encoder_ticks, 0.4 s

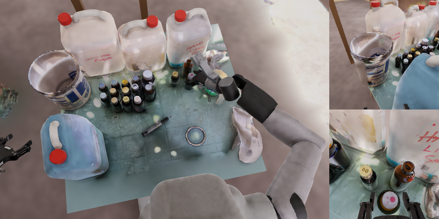R joints 47 50 -60 -91 70 40 -10, 572 -163 113, 62 34 -71, 47 -88 0, 52. L joints 42 60 -64 -91 -33 32 -73, 363 525 290, 71 -41 -57, -50 -87 0, 70. Camera 112 55 1087, 31 -6 -95, -20 -98 0
2587,2617,1363,1009,2845,2498,1936,52,2530,2729,1316,1010,1667,2414,1220,70

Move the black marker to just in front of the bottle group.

2584,2631,1367,990,2857,2504,1929,52,2530,2729,1316,1010,1667,2414,1220,70
